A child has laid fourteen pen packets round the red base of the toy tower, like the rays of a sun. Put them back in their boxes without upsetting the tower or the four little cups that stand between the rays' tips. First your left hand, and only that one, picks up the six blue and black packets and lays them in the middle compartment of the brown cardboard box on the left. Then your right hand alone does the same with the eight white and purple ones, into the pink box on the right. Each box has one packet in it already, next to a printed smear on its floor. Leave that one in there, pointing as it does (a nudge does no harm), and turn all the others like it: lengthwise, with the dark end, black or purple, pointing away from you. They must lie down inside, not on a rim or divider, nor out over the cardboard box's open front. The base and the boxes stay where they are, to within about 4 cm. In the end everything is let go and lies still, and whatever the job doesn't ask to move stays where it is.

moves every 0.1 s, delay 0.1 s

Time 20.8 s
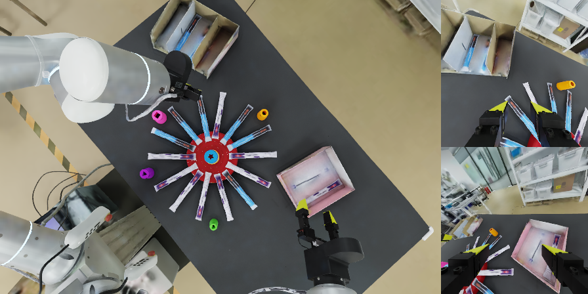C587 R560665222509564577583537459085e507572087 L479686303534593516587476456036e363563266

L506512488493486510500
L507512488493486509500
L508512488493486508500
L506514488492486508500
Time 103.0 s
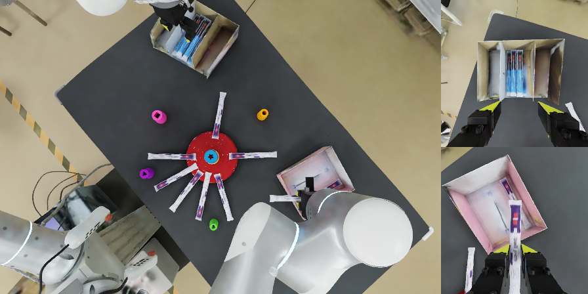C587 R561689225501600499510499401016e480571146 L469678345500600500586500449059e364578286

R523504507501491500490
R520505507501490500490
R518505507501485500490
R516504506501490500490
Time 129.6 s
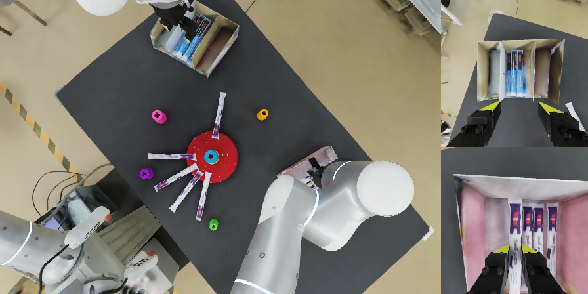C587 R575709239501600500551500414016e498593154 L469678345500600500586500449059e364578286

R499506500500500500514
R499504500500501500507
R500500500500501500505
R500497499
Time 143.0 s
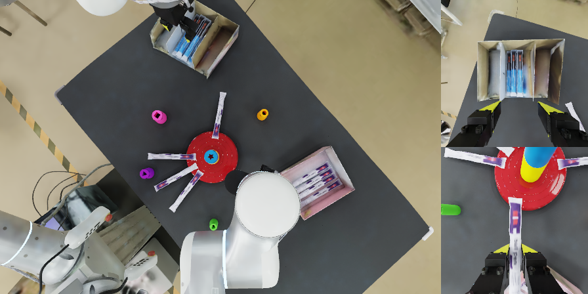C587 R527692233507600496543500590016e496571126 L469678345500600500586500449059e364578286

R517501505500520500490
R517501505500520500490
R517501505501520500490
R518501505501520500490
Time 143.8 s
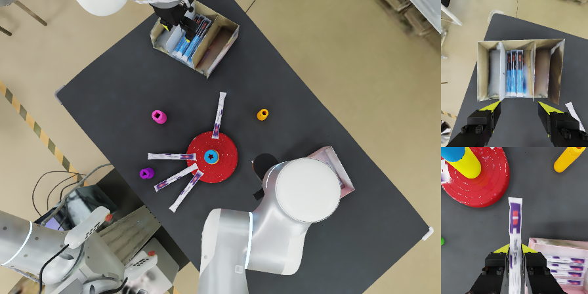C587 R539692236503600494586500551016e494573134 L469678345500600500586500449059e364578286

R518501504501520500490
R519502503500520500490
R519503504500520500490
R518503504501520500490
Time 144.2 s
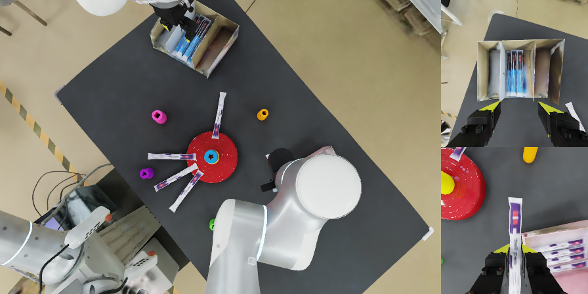C587 R545692238501600495597500524016e494575138 L469678345500600500586500449059e364578286

R518503503501520500490
R519503503500520500490
R519503503500520499490
R519503504501520499490
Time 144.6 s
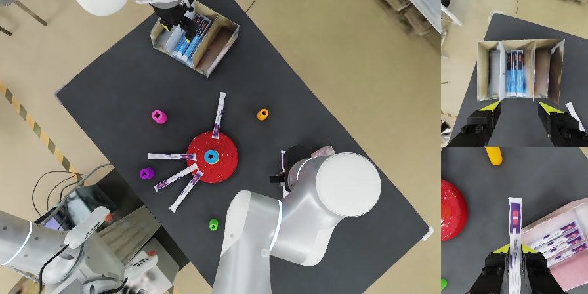C587 R551692239499600496600500495016e494578142 L469678345500600500586500449059e364578286

R518503503501520499490
R519503503500520499490
R518503503500520500490
R518503503500520500490
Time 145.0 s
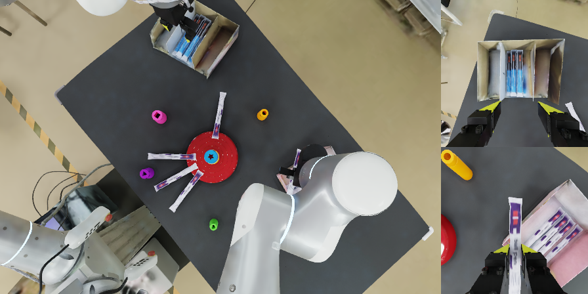C587 R557693241499600498594501466016e493580146 L469678345500600500586500449059e364578286

R519503503501520499490
R519503503501520499490
R518504503500520499490
R519505503500520499490
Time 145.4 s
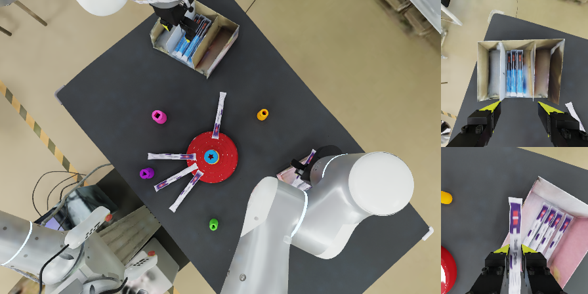C587 R563693242499600499580501440016e493583149 L469678345500600500586500449059e364578286

R517506503500517499490
R512505500500511499490
R510505500500510499490
R508505501500511500490
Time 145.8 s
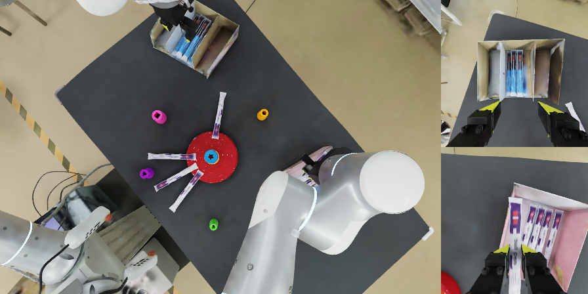C587 R567694243499600500567501425016e493586152 L469678345500600500586500449059e364578286

R508505501500511500490
R508505500500509499490
R507505500499507499490
R506505500499507500490
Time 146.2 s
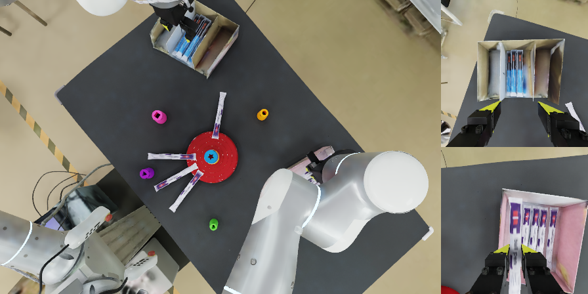C587 R570695244500600500556500417016e493588154 L469678345500600500586500449059e364578286

R506505501500507500490
R505504500500504500490
R503503499
R501502499
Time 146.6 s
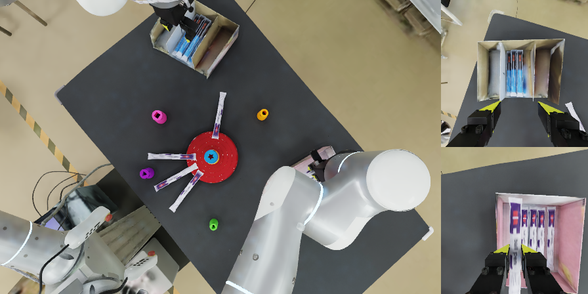C587 R571696244500600500551500414016e494589155 L469678345500600500586500449059e364578286

R501502499
R501503499
R501502499
hold
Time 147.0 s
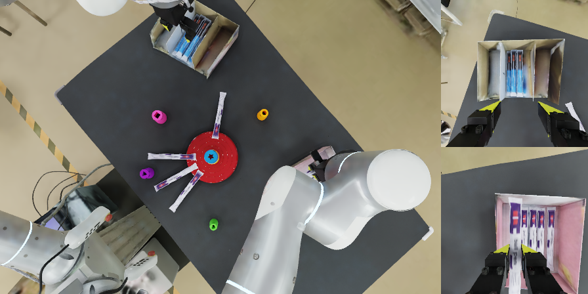C587 R571696244500600500551500414016e494590155 L469678345500600500586500449059e364578286

hold
hold
R500505499
R499509499
R499519499
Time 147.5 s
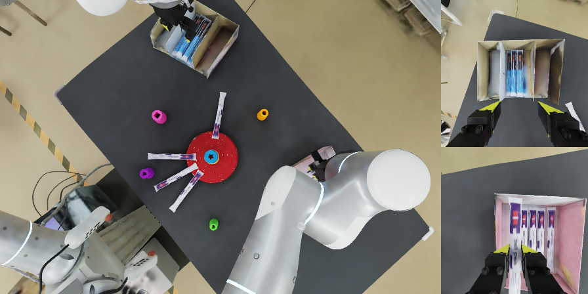C587 R572697244500600501551501414016e494590156 L469678345500600500586500449059e364578286

R499527498
R498530498
R497529498
R497521499
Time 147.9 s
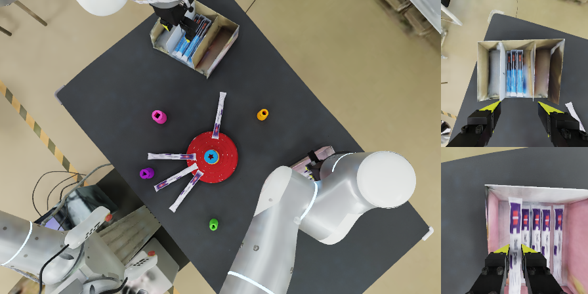C587 R572707244500600501551500414016e495593157 L469678345500600500586500449059e364578286

R498514499
R498507500500501500514
R499504501500501500507
R498500501500500500505
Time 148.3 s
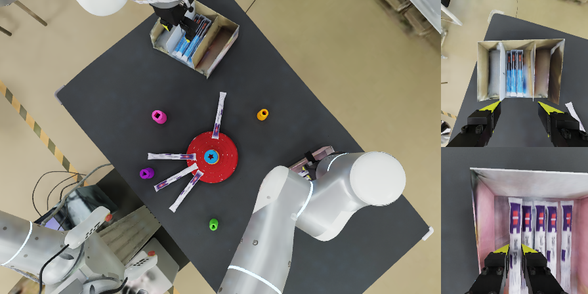C587 R572710244500600500550500414025e495595158 L469678345500600500586500449059e364578286

R499497501
R499487500
R499478501
R501467502
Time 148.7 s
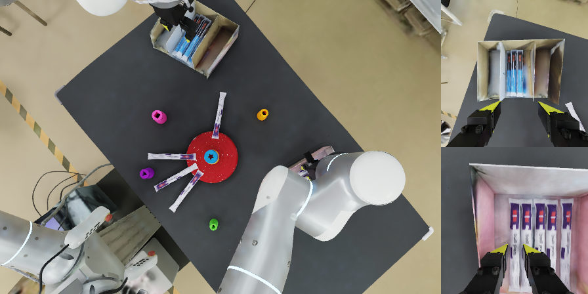C587 R571708243499600499550500414023e495594158 L469678345500600500586500449059e364578286

R502461503
R492463510501504499500
R482468517502507498500
R472479522501512498500
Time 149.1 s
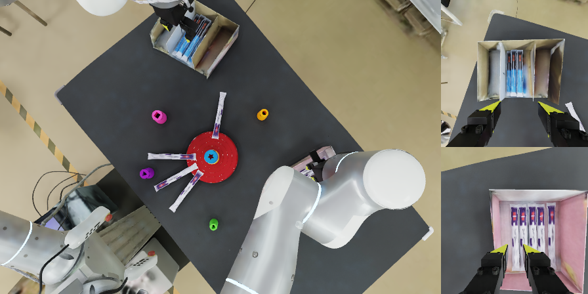C587 R569696246500600500544500410023e492589156 L469678345500600500586500449059e364578286

R468488522501516499500
R469494521500517499507
R469498519499517499507
R472499518499517498509
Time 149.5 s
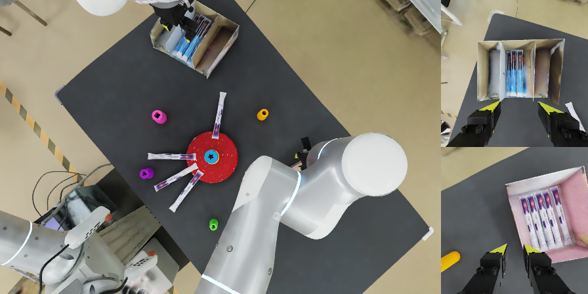C587 R557692254501600501518501402029e484586160 L469678345500600500586500449059e364578286

R473500518500517498505
R474501517500517498500
R474501516499517498500
R475502517499517498500
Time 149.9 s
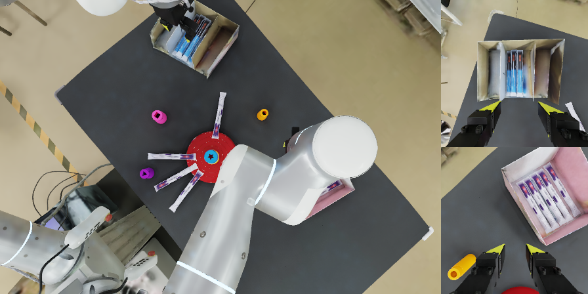C587 R548693260503600500490500400033e476586165 L469678345500600500586500449059e364578286

R475502518499517498500
R475501518500517498500
R475501518500517498500
R475501518499517498500
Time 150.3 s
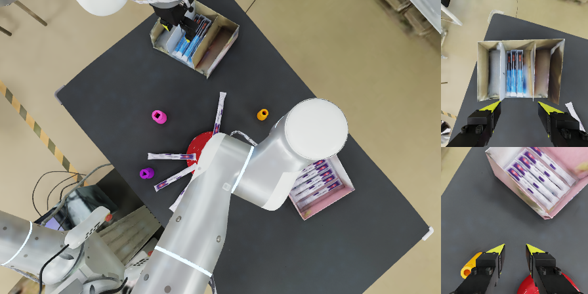C587 R538694266504600499463500407033e468588170 L469678345500600500586500449059e364578286

R475501518499517499500
R475501519500517499500
R476501519500517498500
R475501519499517498500
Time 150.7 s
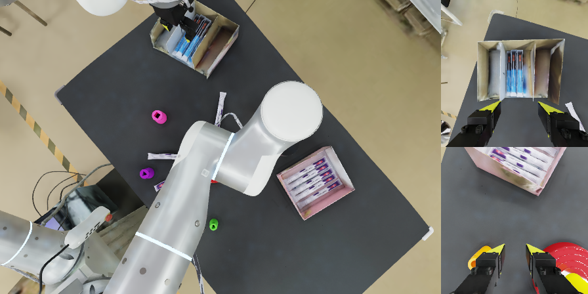C587 R529695272504600497439500421033e462591174 L469678345500600500586500449059e364578286

R475502519499517498500
R475501519499517498500
R475501519499517499500
R475501520500517499500
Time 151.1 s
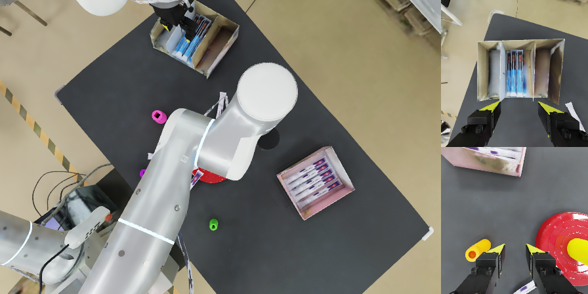C587 R519697278504600493419499441033e456595178 L469678345500600500586500449059e364578286

R476501520500517499500
R475502519499517499500
R475502520499517498500
R476502520500517499500
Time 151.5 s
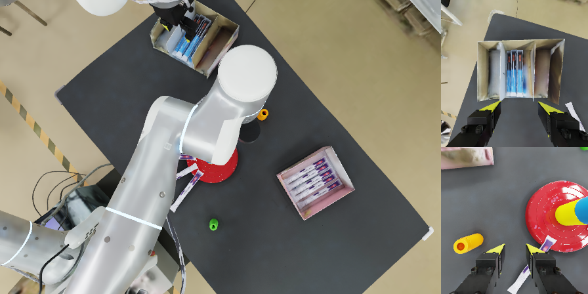C587 R510698284503600491406499466033e452600182 L469678345500600500586500449059e364578286

R478503517500515499500
R486501512500509499500
R488503509500509500500
R489504508499512500500
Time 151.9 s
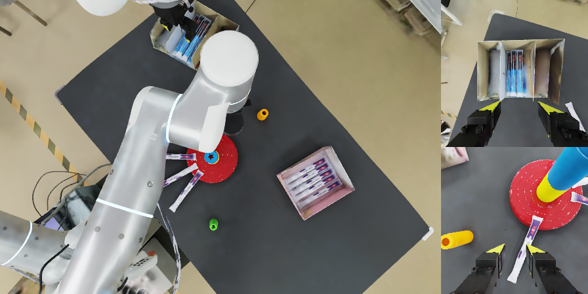C587 R503699289501600490401500485033e450605185 L469678345500600500586500449059e364578286

R490504508499511500500
R492504508500510500500e492514507
R493503506500510500500e490512506
R499501504499509498500
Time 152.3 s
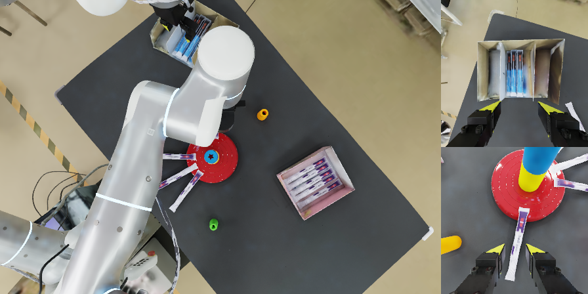C587 R500701291498599489400498502033e449609186 L469678345500600500586500449059e364578286

R497499505500507498500
R496500505500506499500
R496503503500506500500
R496502504500506499500
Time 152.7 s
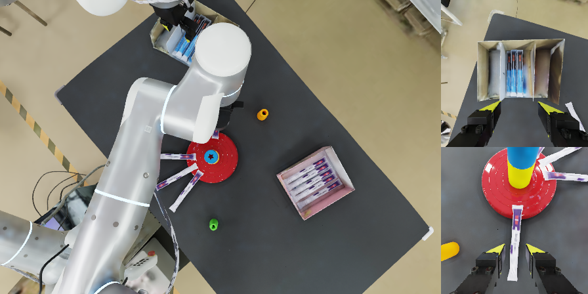C587 R497702293495599489401497512033e446613188 L469678345500600500586500449059e364578286

R505498502499504496500e479521509
R512493503500500493500
R507494503501499496500
R501497501
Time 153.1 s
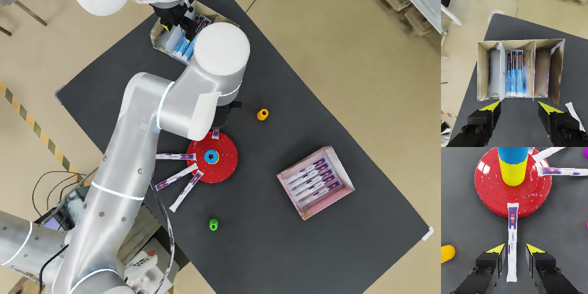C587 R498701293498599489401500515033e441619191 L469678345500600500586500449059e364578286

hold
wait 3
R501508499501501500500
R503516497502501500500
R503523494501501500500
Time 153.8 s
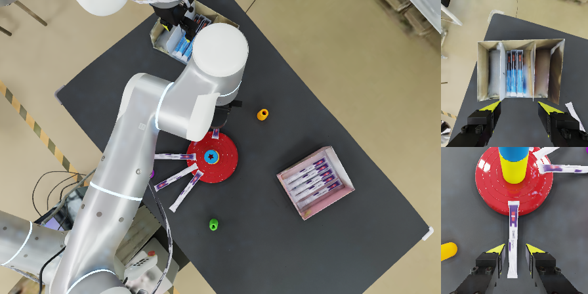C587 R498704294499600491401500515033e439619191 L469678345500600500586500449059e364578286

R502525492501502500500
R500520495
R499514495e491510503
R499507498499500500493e493510503
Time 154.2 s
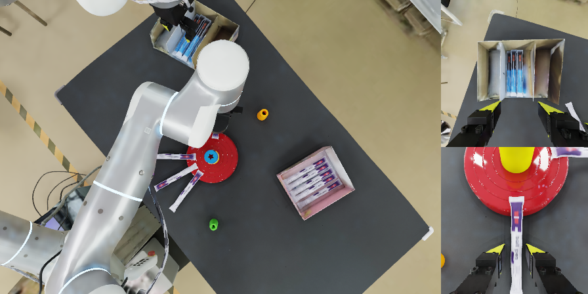C587 R498711292497600493401498517033e437620191 L469678345500600500586500449059e364578286

R504501499499500498493
R502498501500499499468
R500498501500499500472
R499496501500500500484
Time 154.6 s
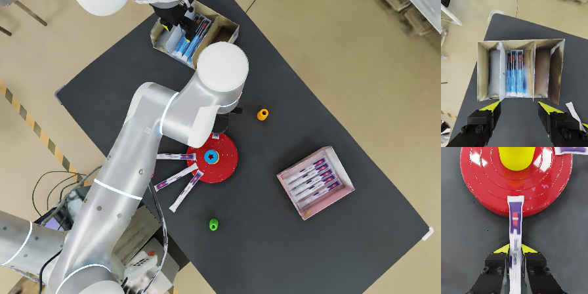C587 R499712291498600491401500516016e435622191 L469678345500600500586500449059e364578286

R500494501500500500484
R500485500500500500484e495498500
R501474501e495494499
R512464496501496498490
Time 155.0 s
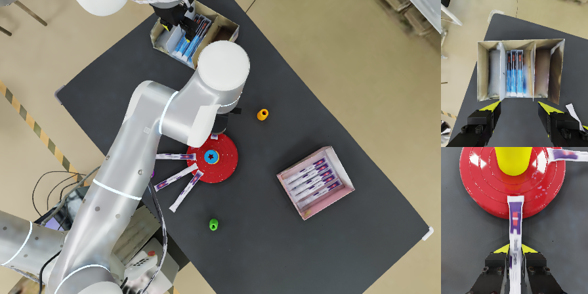C587 R498708291497600490401499517016e435620191 L469678345500600500586500449059e364578286

R518461491502492499490
R524465484502487499490
R526471481502484499490
R526479479501483500490
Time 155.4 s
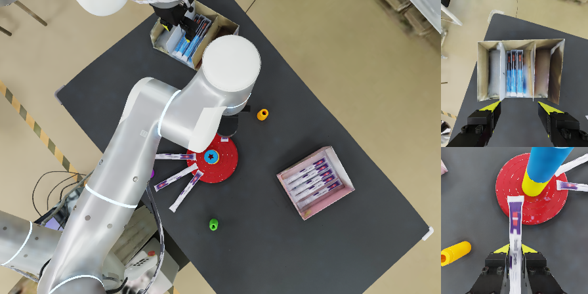C587 R506696287500600493400500496016e434614189 L469678345500600500586500449059e364578286

R527484478501483500490
R530490477501483500490
R530494475501483501490
R530498475501483501490
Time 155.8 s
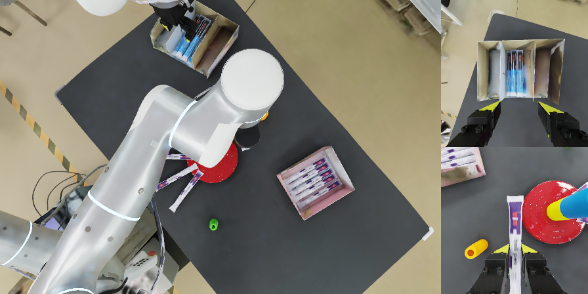C587 R516692279502600495405500467016e434608187 L469678345500600500586500449059e364578286

R531499475501484501490
R530500474501484501490e514483493
R531501474501483501490e516482492
R528504474501483502490
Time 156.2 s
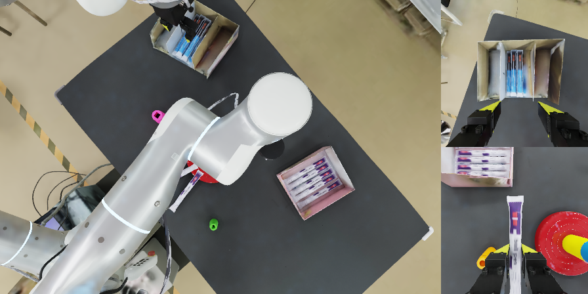C587 R528690270503600498418501443016e438603185 L469678345500600500586500449059e364578286

R528505474501483502490
R529504474500483502490
R530503475500483502490
R530503476501483502490
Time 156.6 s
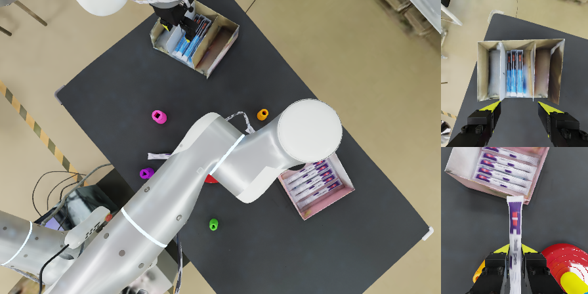C587 R539691262502600499437501422016e444599183 L469678345500600500586500449059e364578286

R530503475501483502490
R530503474500483502490e528487489
R530503475500483502490e530488488
R527505477501483504490
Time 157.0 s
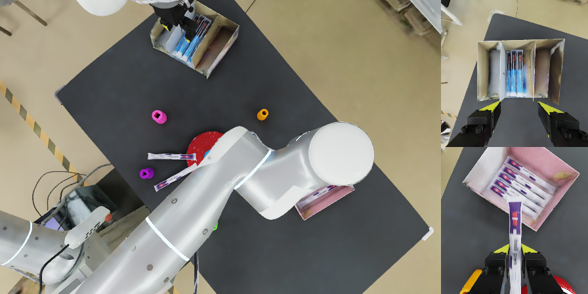C587 R550692253501600500462500408016e453596180 L469678345500600500586500449059e364578286

R528505476501483503490
R530504476501482502490
R529503476500482502490
R529503476500483502490
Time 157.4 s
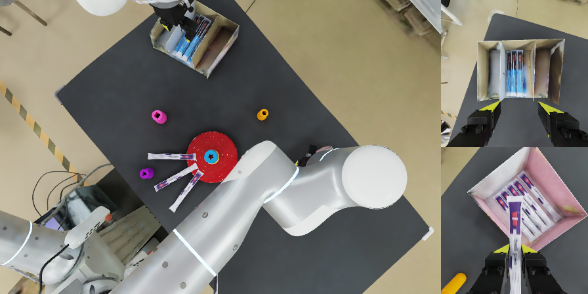C587 R561693244499600500489500401016e463593176 L469678345500600500586500449059e364578286

R530502477500483502490
R528502479500483502490e531497485
R524503482501484502490e528497486
R514503490502490503490
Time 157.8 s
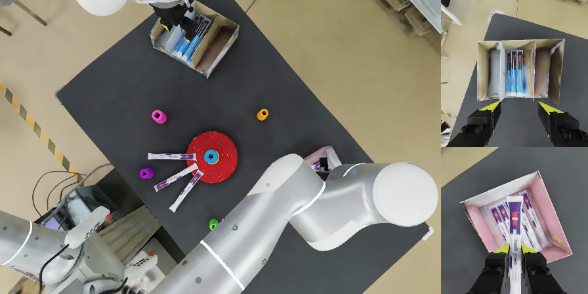C587 R571694236497600499516499401016e472593173 L469678345500600500586500449059e364578286

R512503491500490502490
R511503492500487501490
R510503493500489501490
R509504493500490501490
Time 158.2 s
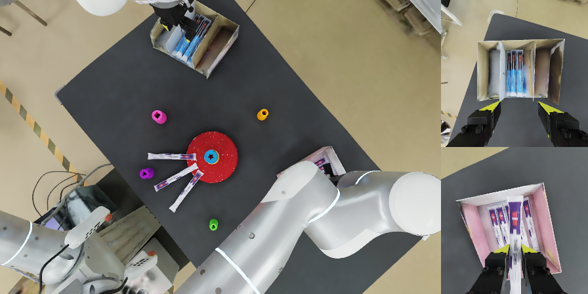C587 R575695233496600498531500405016e477593170 L469678345500600500586500449059e364578286

R507503494500489501490
R506503495500490501490
R505502497500492501490
R505502497500494501490
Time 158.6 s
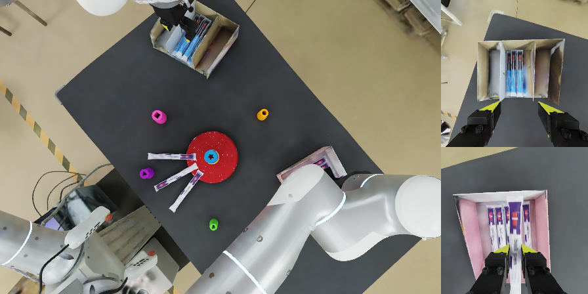C587 R578696231495600497545500411016e480594169 L469678345500600500586500449059e364578286

R505503496500494501490
R505503496500494501490
R503502497500497501490
R501501499
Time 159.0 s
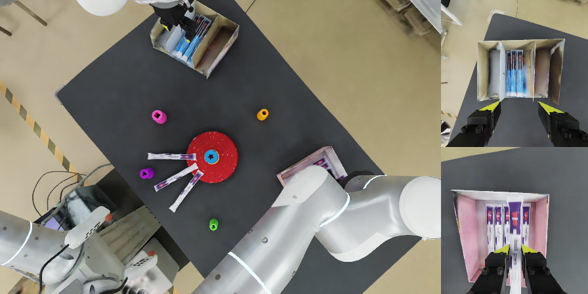C587 R579697230494600497551500414016e482594168 L469678345500600500586500449059e364578286

hold
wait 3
R502504500
R503509501500501500490
R502519501
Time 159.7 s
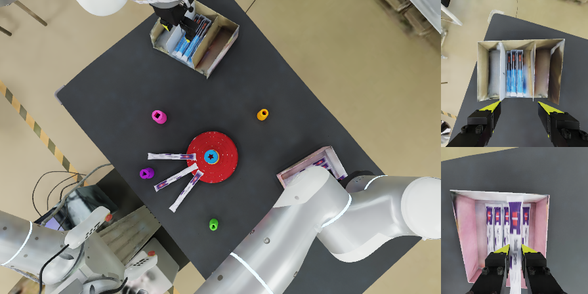C587 R580697230494600497551501414016e483595169 L469678345500600500586500449059e364578286

R500527500
R497529499
R496528498
R497521498
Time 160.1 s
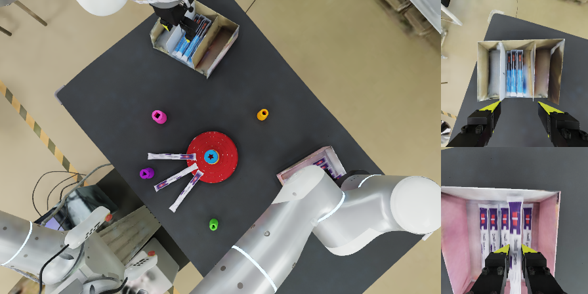C587 R580706230494600497550501413016e484598170 L469678345500600500586500449059e364578286

R497515498
R498509499500501500514
R498505500500501500507
R498501500500500500505
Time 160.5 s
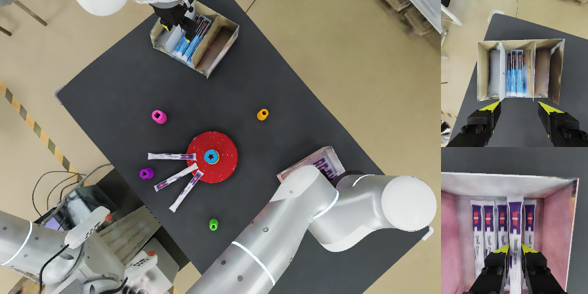C587 R580710230494600497550500413024e484600171 L469678345500600500586500449059e364578286

R499498500
R499489500
R499480501
R501468501
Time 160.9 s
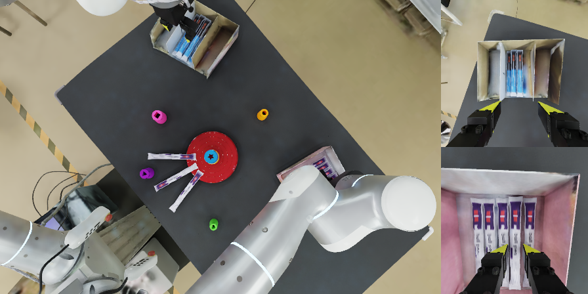C587 R579707229494600497550500413023e483598170 L469678345500600500586500449059e364578286

R502462502
R491465502
R479471502501499498500e481470490
R467481500501497498500e473468491
